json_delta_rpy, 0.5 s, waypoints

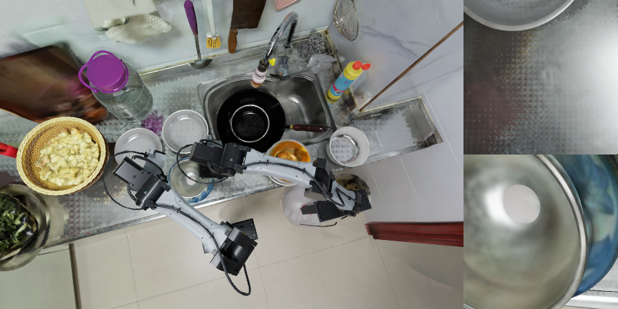R 233 250 154, 6 38 -92, -17 -91 -38, 26. L 250 446 208, 33 30 -90, -39 -82 -42, 15. Camera 56 207 1085, 23 -6 -97, -25 -97 0

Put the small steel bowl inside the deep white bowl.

{"right": {"position": {"x": -1.9, "y": -1.5, "z": -30.6}, "rotation": {"roll": 0.0, "pitch": 0.1, "yaw": 0.0}, "grip": 0.47}, "left": {"position": {"x": -1.2, "y": -0.7, "z": -1.0}, "rotation": {"roll": 0.0, "pitch": 0.3, "yaw": 0.3}, "grip": 0.15}}
